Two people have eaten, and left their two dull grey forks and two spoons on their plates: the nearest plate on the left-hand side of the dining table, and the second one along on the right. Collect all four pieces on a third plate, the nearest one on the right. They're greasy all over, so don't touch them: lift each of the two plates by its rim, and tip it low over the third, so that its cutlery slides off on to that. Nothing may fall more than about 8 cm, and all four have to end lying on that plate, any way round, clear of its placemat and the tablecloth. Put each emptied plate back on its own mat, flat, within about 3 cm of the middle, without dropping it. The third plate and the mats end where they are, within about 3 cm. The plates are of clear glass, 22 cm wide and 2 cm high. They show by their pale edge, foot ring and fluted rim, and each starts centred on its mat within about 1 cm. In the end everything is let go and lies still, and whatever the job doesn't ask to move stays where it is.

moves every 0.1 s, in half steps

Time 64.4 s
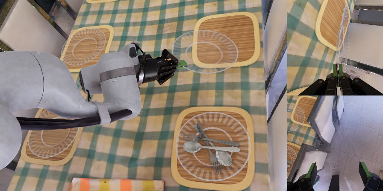C553 R591615357490586549599502516087e603577206 L477685401576551540544414526004e401576295

L566544591503484497496
L558544583503486497496
L559548585503484497496
L561550587503484497496
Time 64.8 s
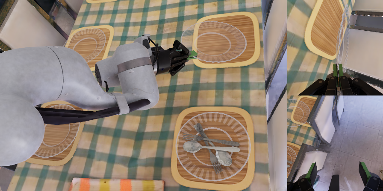C553 R591615357490586549599502516087e603577206 L486686410574550545542413527004e406583301

L549550578503486497496
L550556580503486497496
L552560583502484499496
L536558570502486499496
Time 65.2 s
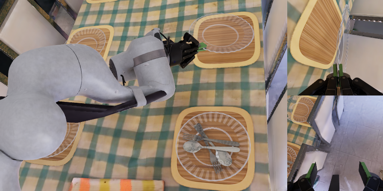C553 R591615357490586549599502516087e603577206 L494688419573548549539412528004e411591306

L530570562502488501496
L522582554500490500496
L510576544500490500496
L503580534500492500496
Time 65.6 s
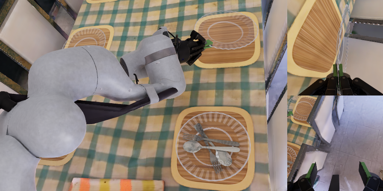C553 R591615357490586549599502516087e603577206 L499693424572547551538412528004e415599309

L497580524500494500496
L493572519499494502496
L491570516
L494564515
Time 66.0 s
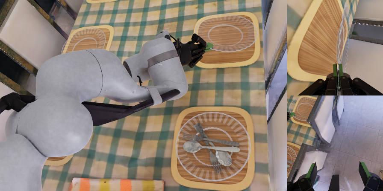C553 R591615357490586549599502516087e603577206 L499698425572547551538412529004e416603310

L494562513
L497556512
L495556511
L495558511
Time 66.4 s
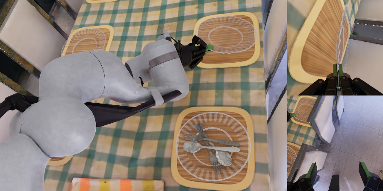C553 R591615357490586549599502516087e603577206 L499701426572547551538412529004e416605311

L495560511
L495558511
L495552509502498501514
L493550509499498502505
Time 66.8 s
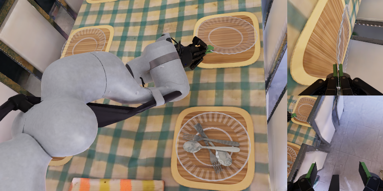C553 R591615357490586549599502516087e603577206 L499702426572547552537412528009e416607311

L492550506499498502520
L491552504499496502511
L492554500499498502528
L490556499499498504518
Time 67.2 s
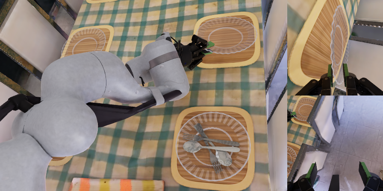C553 R591615357490586549599502516087e603577206 L499701427572546552537411528030e416607311

L490556499497498503515
L488558499
L488558499
L488558499
L488556499
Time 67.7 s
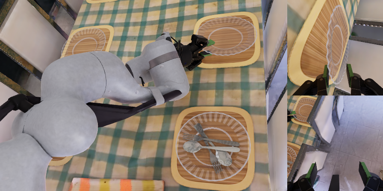C553 R591615357490586549599502516087e603577206 L499701427572546552537411528039e416607311

L488556499
L490552499
L494544500
L496538501
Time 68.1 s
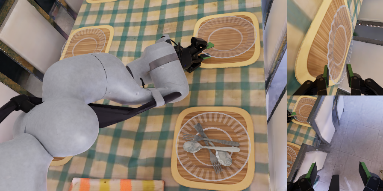C553 R591615357490586549599502516087e603577206 L498704426571547552537412529039e416608312

L498534501
L498526501
L499522502
L499522502
L499522502
L499522502
L499522502
L499522502
L499522502
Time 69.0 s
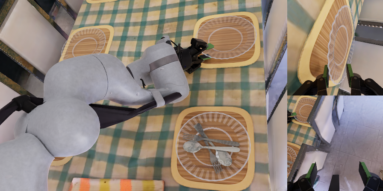C553 R591615357490586549599502516087e603577206 L498705426571547552537412529039e416609312

L499522502
L499520502
L499516502
L499508502
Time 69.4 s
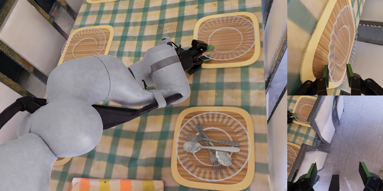C553 R591615357490586549599502516087e603577206 L498708427571547552538412529039e417610312

L496504499
L495504496
L495504496
L495504496
L495504496
L495504496
L495504496
L495504496
L495504496
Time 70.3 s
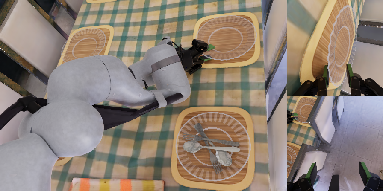C553 R591615357490586549599502516087e603577206 L498708427571547552538412529039e417611312

L495504496
L497504495
L497502495
L499502496
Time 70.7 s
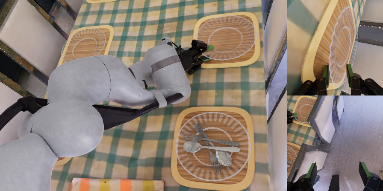C553 R591615357490586549599502516087e603577206 L498708427571548552538412529039e417611312

L499500496
L499500496
L487498486
L477494479
L462484466
L448474454
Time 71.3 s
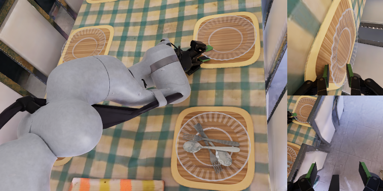C553 R591615357490586549599502516087e603577206 L496708427570547554538412529039e416610312

L436452441
L432430431498504501500
L441396430495504503500
L448374427492506506500
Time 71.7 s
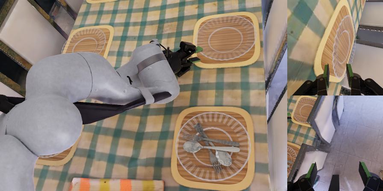C553 R591615357490586549599502516087e603577206 L488704424568549554538413530039e410602311

L461374431492506506500
L467388433489506509500
L477420440490506507540
L485450448490506506540
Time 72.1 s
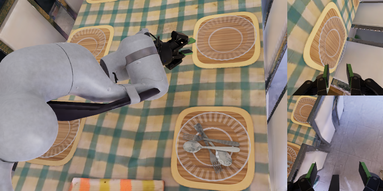C553 R591615357490586549599502516087e603577206 L483686420567551553541414531045e408587303

L490474456493506502540
L491490464493504502536
L492496469496504501524
L493494473496504501512
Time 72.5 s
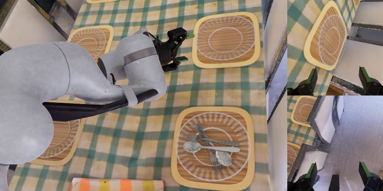C553 R591615357490586549599502516087e603577206 L483685418567552552542415532087e408584302

L492492475
L494490476
L494490476
L494490476
L494490476
L494490476
L494490478
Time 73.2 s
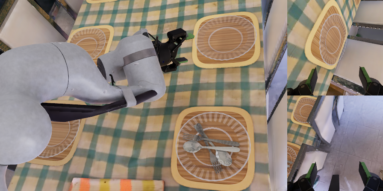C553 R591615357490586549599502516087e603577206 L483685417567553552542415532087e407584302

L495490482
L497492487
L502496492
L505498497
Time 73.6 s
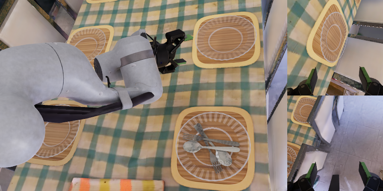C553 R591615357490586549599502516087e603577206 L482683414567554551543416533087e406582300

L506500502
L505502505
L505502505
L505500505
L504500507
L504500507
L504500507
L504500507
L504500507
L502500507
L502502507
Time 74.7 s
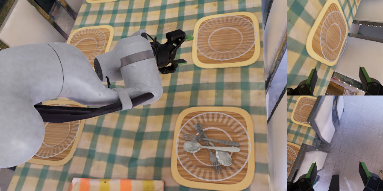C553 R591615357490586549599502516087e603577206 L482683414568554550543416533087e406581300

L502502507
L500502506
L500502506
L500502506
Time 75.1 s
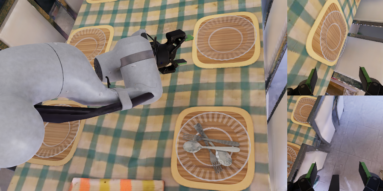C553 R591615357490586549599502516087e603577206 L482683414568554550543416533087e406581300

L500502506
L500502506
L500502506
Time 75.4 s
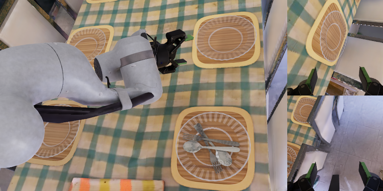C553 R591615357490586549599502516087e603577206 L482683414568554550543416533087e406581300

done
